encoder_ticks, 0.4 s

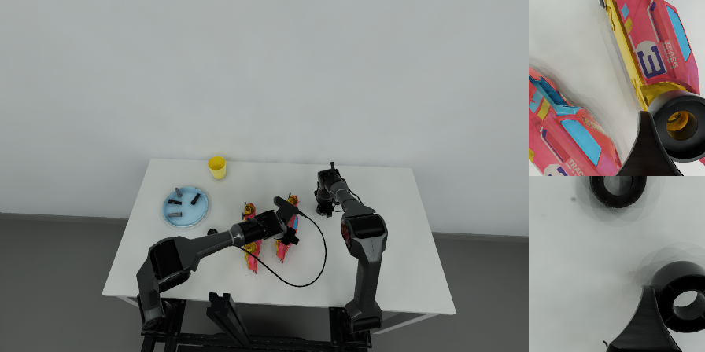R joints 12 121 -85 -6 60 93, 404 -238 48, 2 -8 -100, -98 -18 0, 46. L joints -61 109 -90 13 56 -35, 253 -73 147, 33 -18 -93, -53 -85 -3, 46. Camera -134 -39 1023, 57 3 -82, 5 -100 -1
2190,3425,1077,1975,2729,3105,46,1353,3284,1023,2196,2691,1654,46

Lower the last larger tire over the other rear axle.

2190,3425,1077,1975,2729,3105,36,1355,3297,1040,2188,2667,1656,35
